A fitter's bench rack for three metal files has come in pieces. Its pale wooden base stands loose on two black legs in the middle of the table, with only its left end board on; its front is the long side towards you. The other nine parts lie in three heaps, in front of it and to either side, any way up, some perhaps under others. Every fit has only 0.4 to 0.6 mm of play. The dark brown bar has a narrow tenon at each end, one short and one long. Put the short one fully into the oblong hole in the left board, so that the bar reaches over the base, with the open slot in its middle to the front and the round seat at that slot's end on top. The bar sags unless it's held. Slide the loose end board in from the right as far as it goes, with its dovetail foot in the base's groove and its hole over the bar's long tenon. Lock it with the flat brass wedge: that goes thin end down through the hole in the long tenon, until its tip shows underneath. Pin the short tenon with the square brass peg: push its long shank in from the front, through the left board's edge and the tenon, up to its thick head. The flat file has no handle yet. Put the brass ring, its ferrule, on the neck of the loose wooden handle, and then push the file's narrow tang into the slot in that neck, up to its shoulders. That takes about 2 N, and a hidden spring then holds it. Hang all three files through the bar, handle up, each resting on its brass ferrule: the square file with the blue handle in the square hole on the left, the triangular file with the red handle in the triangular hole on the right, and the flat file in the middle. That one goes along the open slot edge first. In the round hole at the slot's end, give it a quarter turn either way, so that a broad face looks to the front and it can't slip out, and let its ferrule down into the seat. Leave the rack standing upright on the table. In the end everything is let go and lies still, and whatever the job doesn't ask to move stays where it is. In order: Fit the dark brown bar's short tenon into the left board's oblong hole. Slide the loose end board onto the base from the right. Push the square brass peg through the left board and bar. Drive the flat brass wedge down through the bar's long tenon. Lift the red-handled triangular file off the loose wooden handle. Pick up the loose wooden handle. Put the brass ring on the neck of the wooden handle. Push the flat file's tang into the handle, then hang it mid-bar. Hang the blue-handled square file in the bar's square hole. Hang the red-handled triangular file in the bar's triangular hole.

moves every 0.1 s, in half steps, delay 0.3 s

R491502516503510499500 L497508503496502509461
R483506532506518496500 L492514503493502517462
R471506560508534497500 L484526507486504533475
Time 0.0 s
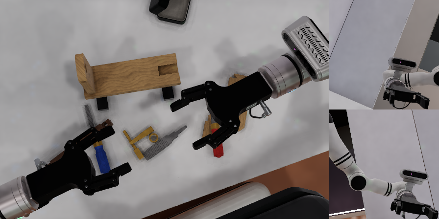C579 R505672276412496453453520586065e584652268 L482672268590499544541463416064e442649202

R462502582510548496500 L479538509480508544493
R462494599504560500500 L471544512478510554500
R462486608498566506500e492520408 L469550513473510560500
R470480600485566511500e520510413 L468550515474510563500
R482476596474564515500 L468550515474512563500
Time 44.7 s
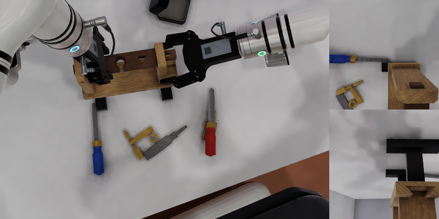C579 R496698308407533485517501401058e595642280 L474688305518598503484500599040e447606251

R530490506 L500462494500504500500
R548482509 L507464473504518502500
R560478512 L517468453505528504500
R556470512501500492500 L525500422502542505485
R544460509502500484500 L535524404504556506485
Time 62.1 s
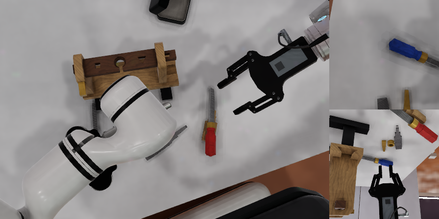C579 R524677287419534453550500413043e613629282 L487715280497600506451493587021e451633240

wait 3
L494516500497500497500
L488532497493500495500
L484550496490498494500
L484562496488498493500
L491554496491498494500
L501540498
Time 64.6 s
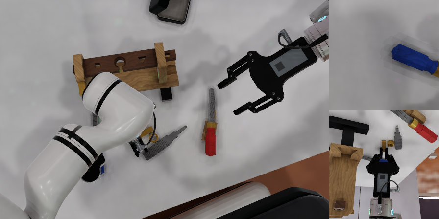C579 R524677287419534453550500413043e613629282 L483732278502600497450503587008e453634239

L499500502
hold
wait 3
R487504495496508498477 L500492500
R475510492492516499477 L501486498
R453520483483530500485 L497476497503500493492
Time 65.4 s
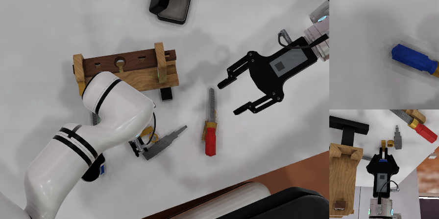C579 R524677287419534453550500413043e614630280 L483732279502600497450503587008e452634239

R436528476474542500500 L497468497506498485492
R424534469466550503500 L490464494514496471492
R413538471464556505500 L492462493519498458492
R417532470465550507500 L485462489528494453492
R426528474468544509500 L491460490534490449492
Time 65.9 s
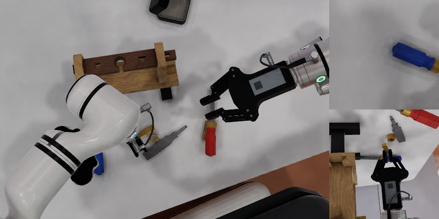C579 R510682282407527474522482404019e617637267 L485724279515599504452504588008e444635230

R446520484477534508500e463540411 L488460487542488456492
R461510489484522507500e465526432 L486456488547482465492
R481504499492512503500 L491456485550476479492
R494500500 L487458488551468493492
L490458487549460503492
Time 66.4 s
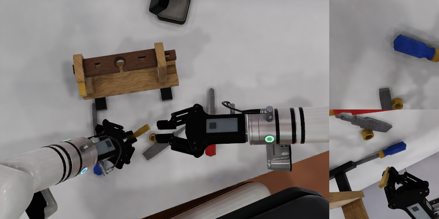C579 R494689276402519500493460409019e612648245 L484714277549581533450495586008e431639199

L487460488545452507492
L493464491537454509492
L490470492531454508492e634488425
L493478495522466505492e588488458
L493488495513474499492
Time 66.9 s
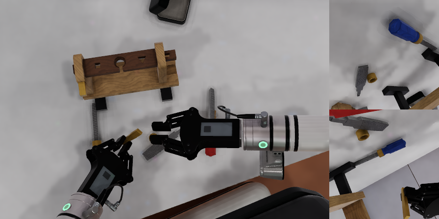C579 R493689276402518503490458410019e610650241 L481701275528552581426458552008e452641159

L494494498506486500492
hold
hold
hold
hold
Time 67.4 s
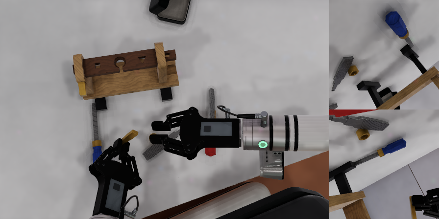C579 R493689276402518503490458410019e610650241 L480698274510543590419451532008e467639150

R491502501
R480504501
R470506501
R465506501
R467506502
R471506501
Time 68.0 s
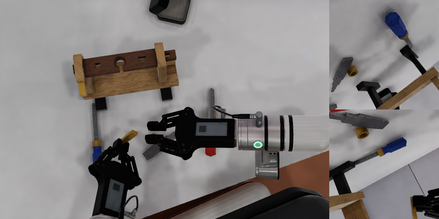C579 R490689276402518503490458410019e609651242 L480698274510543590419451532008e468639150

R480504501
R489502500
R497504501
Re505498509
Re507496509
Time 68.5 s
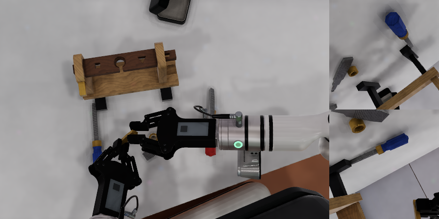C579 R483690276402518503490458410019e604653244 L480698274510543590419451532008e468639150

hold
hold
R502502501501500498481
R500500500499500497481
R498498499500500500492
